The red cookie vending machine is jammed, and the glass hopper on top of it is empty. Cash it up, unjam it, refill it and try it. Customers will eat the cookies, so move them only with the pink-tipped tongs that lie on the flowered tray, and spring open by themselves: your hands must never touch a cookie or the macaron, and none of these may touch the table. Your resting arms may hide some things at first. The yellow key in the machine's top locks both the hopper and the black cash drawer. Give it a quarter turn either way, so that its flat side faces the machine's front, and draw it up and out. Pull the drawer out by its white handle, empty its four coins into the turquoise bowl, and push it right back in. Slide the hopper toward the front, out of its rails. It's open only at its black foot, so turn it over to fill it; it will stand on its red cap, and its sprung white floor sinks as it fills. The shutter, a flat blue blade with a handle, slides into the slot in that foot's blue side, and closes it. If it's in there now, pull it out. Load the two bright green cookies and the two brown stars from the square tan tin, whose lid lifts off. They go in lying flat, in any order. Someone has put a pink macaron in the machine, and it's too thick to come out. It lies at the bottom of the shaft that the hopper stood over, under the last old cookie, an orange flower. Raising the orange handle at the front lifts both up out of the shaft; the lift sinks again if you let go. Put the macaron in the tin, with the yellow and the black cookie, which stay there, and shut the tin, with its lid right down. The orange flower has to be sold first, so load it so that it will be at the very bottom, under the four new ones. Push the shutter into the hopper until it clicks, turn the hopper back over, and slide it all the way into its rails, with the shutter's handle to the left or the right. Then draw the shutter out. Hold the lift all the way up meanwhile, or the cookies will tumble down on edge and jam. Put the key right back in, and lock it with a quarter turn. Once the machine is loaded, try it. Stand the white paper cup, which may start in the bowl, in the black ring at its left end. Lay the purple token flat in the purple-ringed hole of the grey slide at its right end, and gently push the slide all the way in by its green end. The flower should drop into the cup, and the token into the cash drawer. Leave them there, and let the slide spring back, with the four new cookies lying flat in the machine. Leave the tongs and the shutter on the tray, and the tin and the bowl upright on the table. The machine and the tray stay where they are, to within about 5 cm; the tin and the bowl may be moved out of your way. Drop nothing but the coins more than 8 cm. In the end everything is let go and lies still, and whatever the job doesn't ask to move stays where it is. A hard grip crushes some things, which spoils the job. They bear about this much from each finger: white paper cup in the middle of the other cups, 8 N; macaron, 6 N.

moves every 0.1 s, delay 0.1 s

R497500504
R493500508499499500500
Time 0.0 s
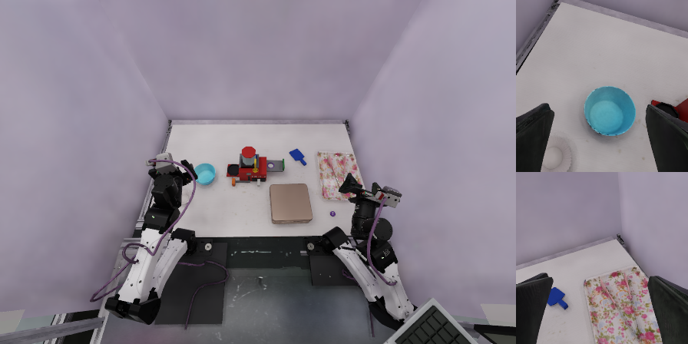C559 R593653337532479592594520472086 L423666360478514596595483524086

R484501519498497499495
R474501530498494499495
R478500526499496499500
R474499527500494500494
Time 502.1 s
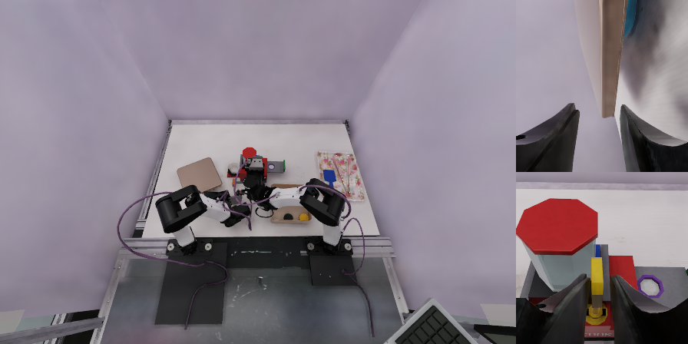C559 R501700383506506600600497494016 L443721352454524586511597479040

R495493500502498503500
R495493500502498503500
R496494500502498503500
R496494500501498503514
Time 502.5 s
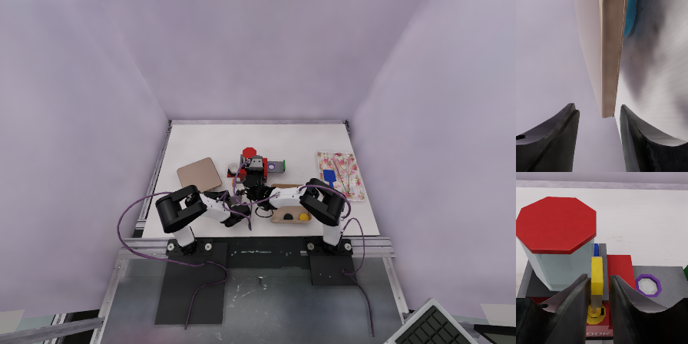C559 R500700383506506600600498494016 L443721352454524586511597479040

R497495500501498502514
R497496500501499502511
R497496500
R498497500
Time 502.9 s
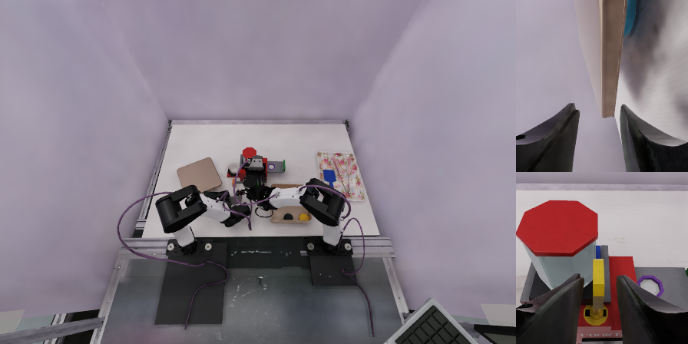C559 R500699383506505600600500494029 L443721352454524586511597479040

R499498500
hold
hold
hold
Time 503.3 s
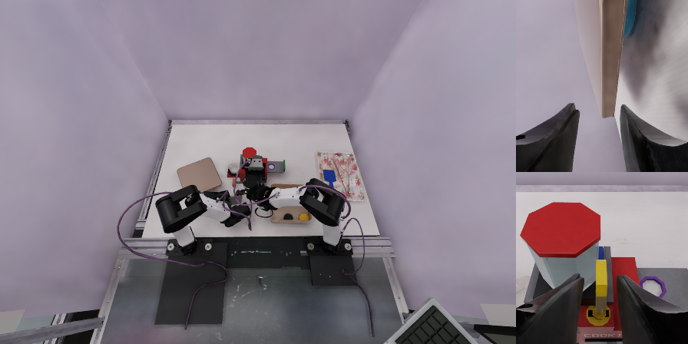C559 R499699383505505600600500495029 L443721352454524586512597479040

hold
R501495495
R503490491
R502484481
R504478473500501501500
R514481468498500500500
R524490468496499499500
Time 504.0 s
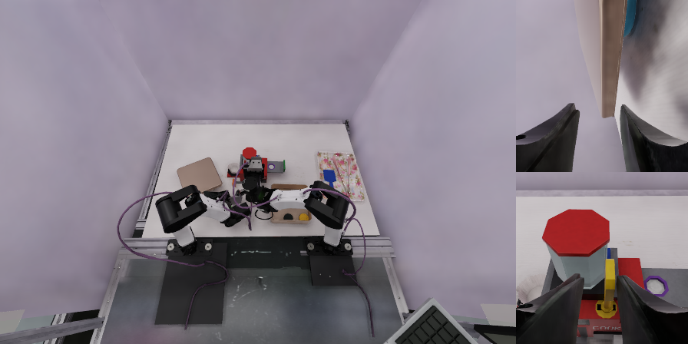C559 R496691377500503600600504499029 L443721352454524586512597479040

R540506472492497496500
R547519475490496494500
R545526478489494493500
R544530480489493493505
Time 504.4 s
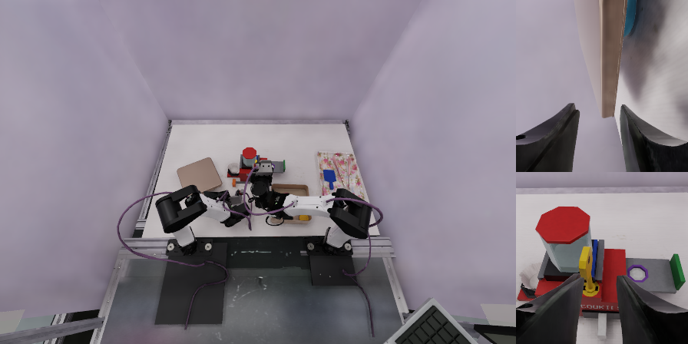C559 R507689368496508600600505504029 L443721352454524586512597479040

R544532482488492492505
R546533481488492492500
R548532482488492492500
R548533482488492492500
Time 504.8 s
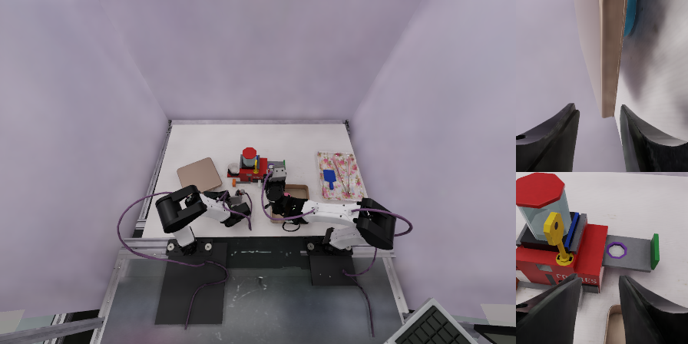C559 R519693362487515598599503513033 L443721352454524586512597479040

R547536481487491491500
R535533486489494491500
R534535484489493490500
R536537483488493489500
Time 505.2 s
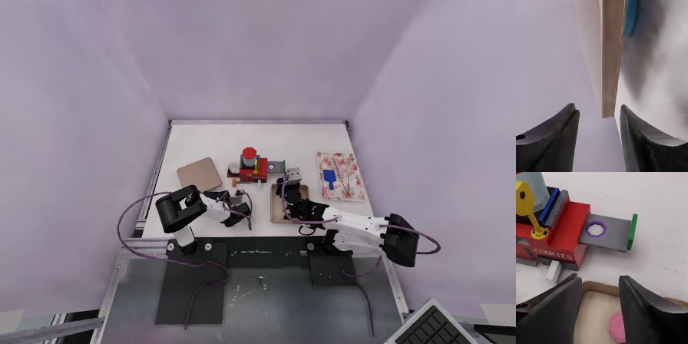C559 R529695358479521596598504520033 L443721352454524586512597479040

R542541481487493488500
R545537480487492489505
R543539478487490488505
R536540480487491487500
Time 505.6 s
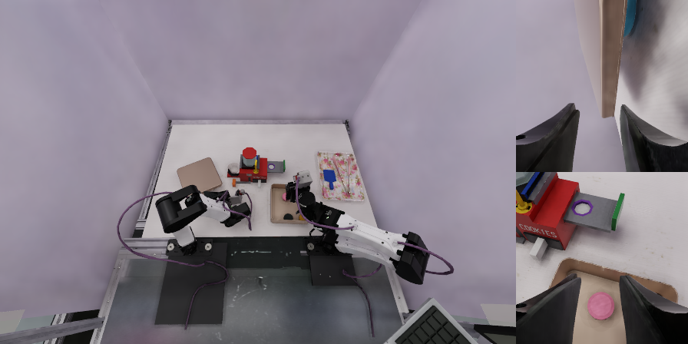C559 R541699353474527593597504526038 L443721352454524586512597479040

R535543478486490487500
R534543477485489487500
R536546476484488487500
R535545476484488488500
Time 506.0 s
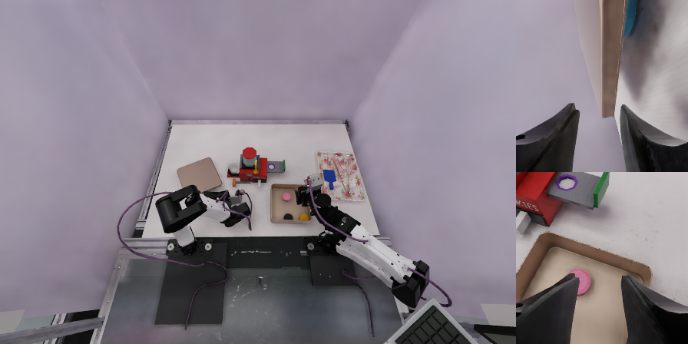C559 R553703350471533590595501530038 L443721352454524586512597479040

R527541475484486490500
R523542475483485491500
R519540475484485492500
R516534476486484495500
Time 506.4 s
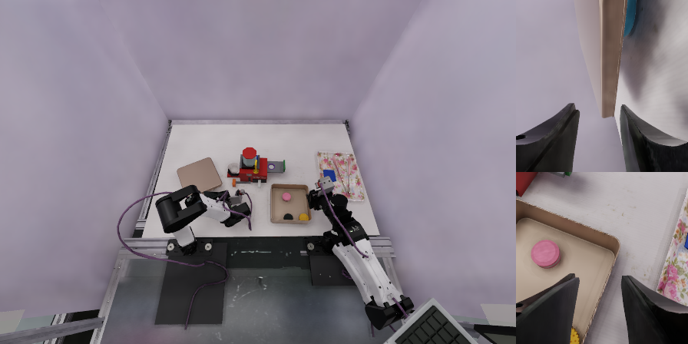C559 R565707346471541587594497533038 L443721352454524586512597479040

R512529477488483496500
R510525478489483497500
R512521479491483497505
R512517479492482498505
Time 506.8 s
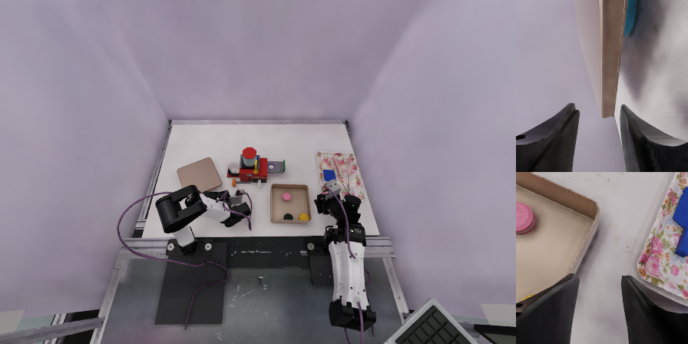C559 R574714342470550581593494537039 L443721352454524586512597479040

R517514480493483498505
R518512480494483499500
R506509484496483500500
R503507486498485501500
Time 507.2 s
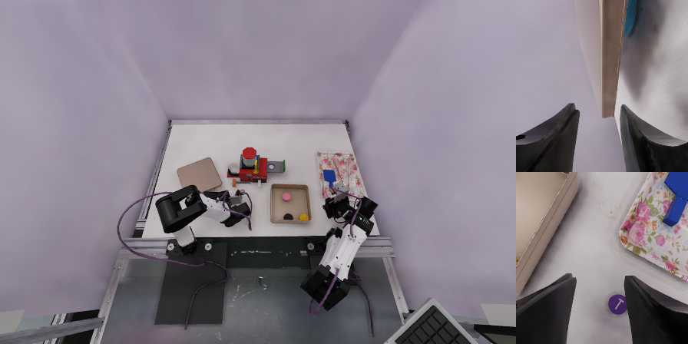C559 R586718337470560574591496541043 L443721352454524586512597479040

R501504488499486501500
R506503489499491502500
R506503490497493505500
R500504491498494506500
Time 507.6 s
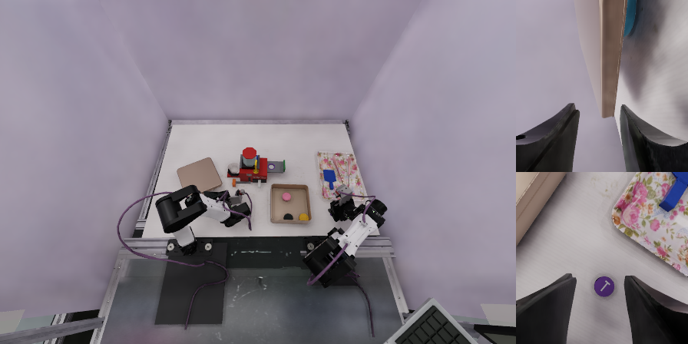C559 R590720335465563569587493550043 L443721352454524586512597479040

R498502492499496506500
R498501493499497506500
R497500493498498507500
R497500494497499508500
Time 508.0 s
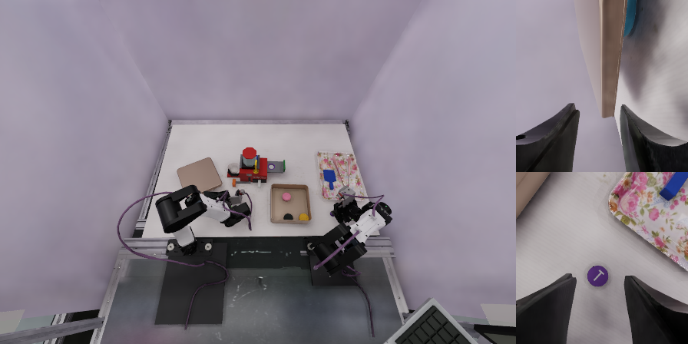C559 R593721334464564568585492553043 L443721352454524586512597479040

R497501493497500509500
R497502493496502509500
R495501493497502509500
R492500494497501508500
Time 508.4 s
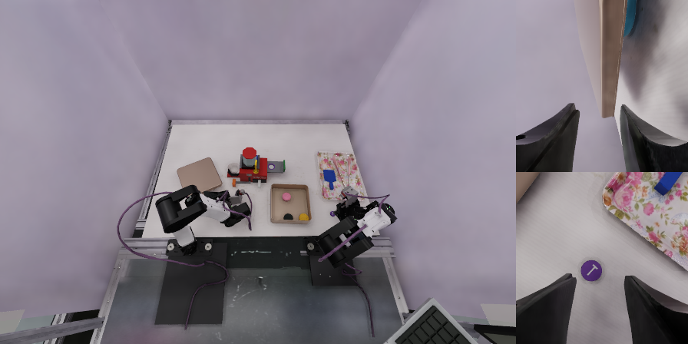C559 R595721333462564567585495552043 L443721352454524586512597479040

R491500494497501507500
R489500494497501508500
R489501494497501508500
R489501494497501508500
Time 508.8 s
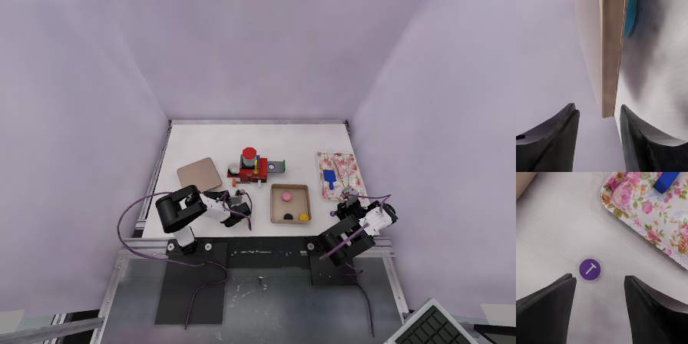C559 R595721333462564567585495552043 L443721352454524586512597479040

R490500495497501507500
R492500496498501506500
R495499498499500504500
R497499499
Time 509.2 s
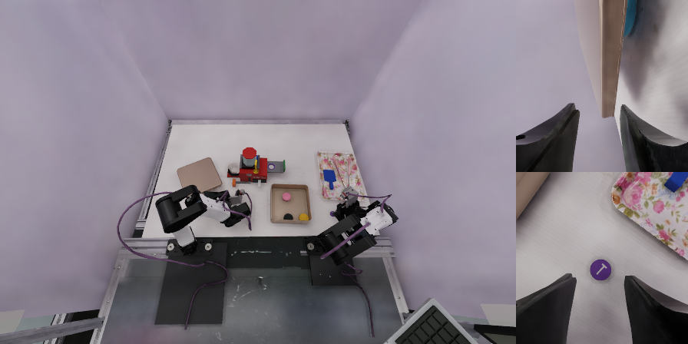C559 R593722332459564565585502552043 L443721352454524586512597479040

hold
hold
R501499502
R501499502
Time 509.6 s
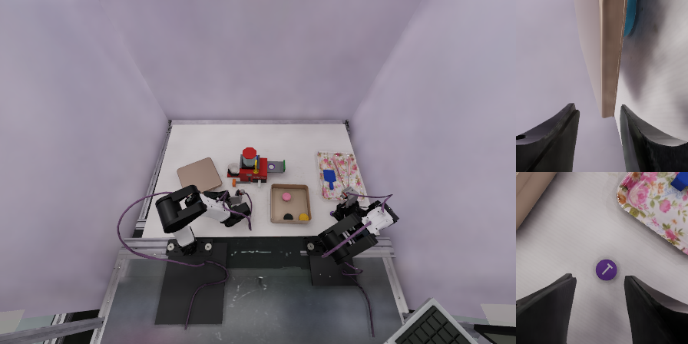C559 R593722331458564565585503552043 L443721352454524586512597479040

R501499502
R501499502
R501499502
R501499502
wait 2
R504505504502501498500
R507510507502501497500
R506519509502501497500
R502525508
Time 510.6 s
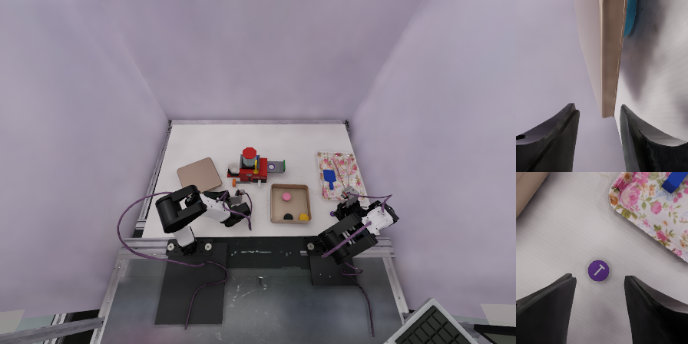C559 R596722333462563567586498551043 L443721352454524586512597479040

R496525505
R496523503
R496520501
R495518499
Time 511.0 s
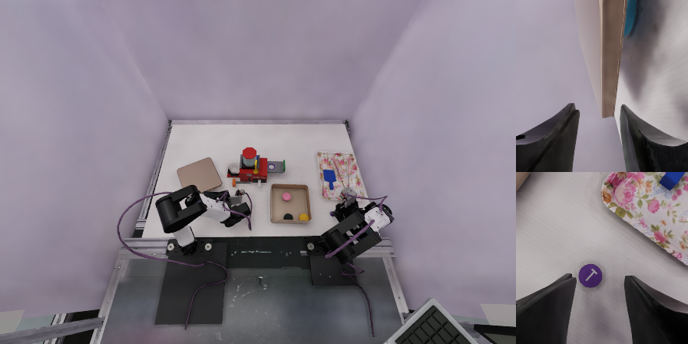C559 R595727335462563567586497551043 L443721352454524586512597479040

R493517498498500503500
R493516498498500503500
R492517498498500503500
R492515497498500503500
